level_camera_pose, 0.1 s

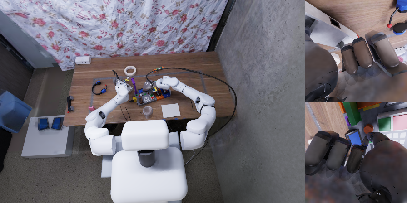R -56 1248 750, 7 99 10, 76 1 -65, 0, tips -37 -151 228, -39 -159 232, -20 -140 138, -1 -142 133, 16 -149 128. L -281 1265 847, 0 100 -2, -74 2 67, 65, tips -92 126 214, -96 208 218, -43 152 124, -25 150 119, -8 162 111. Camera 1305, -1 88 47, 100 1 0
R486812438507599510576501435000t500500500i500500500m500500500r500500500l500500500 L430816462500600498426502567065t500500500i500500500m500500500r500500500l500500500

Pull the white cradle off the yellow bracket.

R487811439508599510578501438000 L430815467500600500424499565021
